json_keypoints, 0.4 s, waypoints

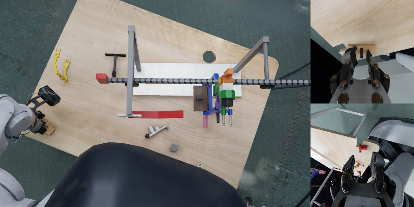R 131 -293 65, 18 23 -96, -97 -15 -22, 48. L 134 414 28, -1 0 -100, -32 -95 0, 26. Camera 193 9 1092, 15 6 -99, 37 -93 0
{"right": {"points": [109.8, -320.1, 179.9, 164.1, -288.0, 72.3, 98.6, -298.0, 57.7]}, "left": {"points": [136.0, 413.7, 148.2, 127.1, 392.3, 28.3, 141.8, 435.4, 28.1]}}

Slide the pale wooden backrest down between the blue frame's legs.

{"right": {"points": [109.8, -320.2, 179.9, 164.4, -288.0, 72.4, 98.4, -298.1, 57.6]}, "left": {"points": [136.3, 414.1, 145.4, 131.7, 404.9, 25.5, 138.3, 423.8, 25.4]}}
